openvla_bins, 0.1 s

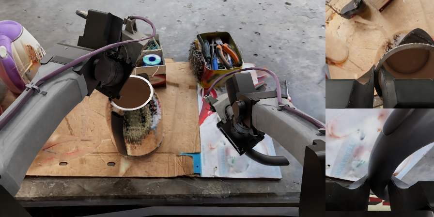R 228 111 733, 11 35 93, 83 -55 11, 28. L -120 -53 660, 12 -6 99, 85 53 -7, 9. Camera 705, -1 -58 -81

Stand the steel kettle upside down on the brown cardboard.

128 128 128 128 128 128 50 128 128 128 128 128 128 0
